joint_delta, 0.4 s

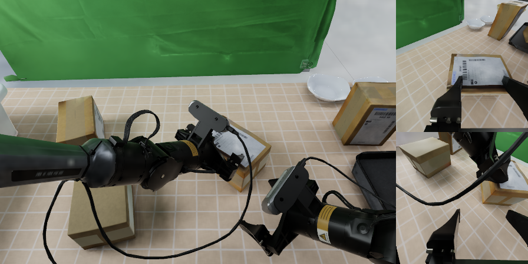R joints 28 77 -14 -35 -23 19, 226 -110 71, 53 57 -63, 76 -65 6, 100. L joints -43 107 -55 0 -11 0, 348 -42 92, 59 -56 -58, -69 -72 0, 85. Camera 14 1 519, 67 2 -75, 0 -100 -2

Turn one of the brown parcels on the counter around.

L499484547496455505499
